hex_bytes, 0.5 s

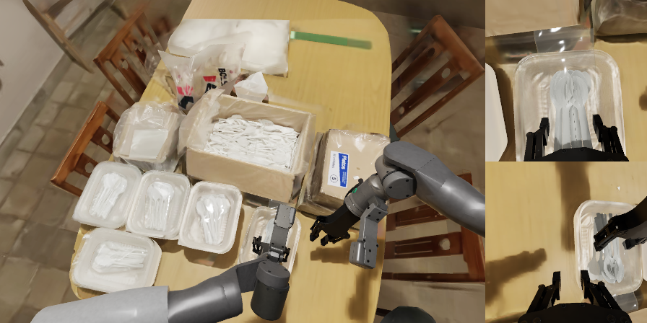R 195 694 95, -42 83 -36, -90 -33 28, 26. L 78 747 89, 14 90 42, 95 0 -31, 59. Camera 803, 0 91 41, 100 0 0

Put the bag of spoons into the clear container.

800800800800800800A2A7DD7F684B800800800607
